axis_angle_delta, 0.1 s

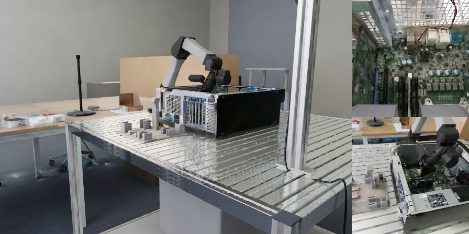R 362 157 60, 30 -51 -80, -87 -49 -1, 0. Camera 1677 -135 283, -98 12 -18, 12 99 0

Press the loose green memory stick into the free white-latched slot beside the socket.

position: -0.3 0.3 -0.4; rotation: -0.35 -0.77 0.53 1.9
